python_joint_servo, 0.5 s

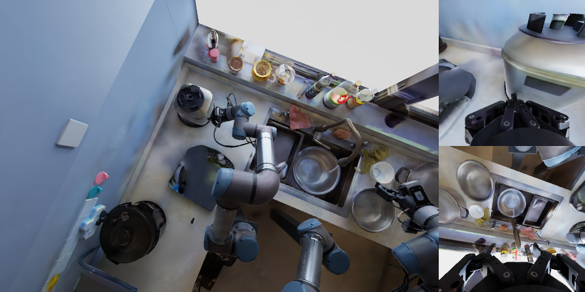R joints 44 -126 112 -96 -69 -41, 381 -278 514, 48 2 -88, 0 100 2, 87. L joints 87 -46 91 -126 -47 78, 656 493 93, -8 69 -72, 99 11 -1, 0. Camera 349 385 1358, 12 2 -99, 13 -99 -1
right.servo_j([0.776, -2.195, 1.946, -1.667, -1.209, -0.716])
right.gripper.move(0.087)
left.servo_j([1.520, -0.802, 1.589, -2.197, -0.813, 1.357])
left.gripper.move(0.000)

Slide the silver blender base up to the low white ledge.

right.gripper.move(0.088)
left.servo_j([1.534, -0.829, 1.610, -2.229, -0.804, 1.411])
